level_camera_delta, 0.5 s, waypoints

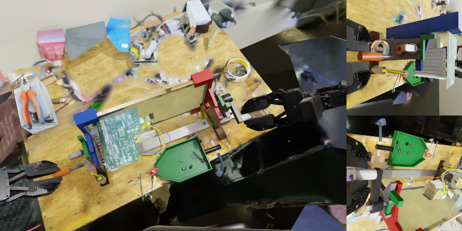R 217 675 297, -77 63 3, -33 -44 84, 20. L -328 709 132, 79 51 33, 38 0 -92, 16. Camera 823, 0 91 41, 100 0 0

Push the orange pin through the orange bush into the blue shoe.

R502505497499499499480 L494496514501501500484
